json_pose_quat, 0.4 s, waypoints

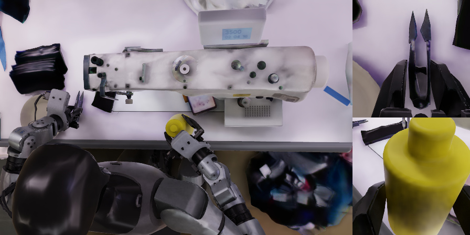R 131 -90 96, 62 65 -43, 72 -69 0, 61. L 170 241 16, 38 -10 -92, -21 -98 2, 23. Camera 161 -207 863, -1 15 -99, 3 -99 -15
{"right": {"position": [0.131, -0.090, 0.096], "rotation": [0.210, -0.779, -0.332, -0.489], "gripper": 0.061}, "left": {"position": [0.170, 0.241, 0.016], "rotation": [0.029, 0.974, -0.101, 0.200], "gripper": 0.023}}

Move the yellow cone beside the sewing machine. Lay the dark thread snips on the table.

{"right": {"position": [0.131, -0.089, 0.094], "rotation": [0.212, -0.778, -0.331, -0.491], "gripper": 0.020}, "left": {"rotation": [0.033, 0.973, -0.104, 0.203], "gripper": 0.036}}
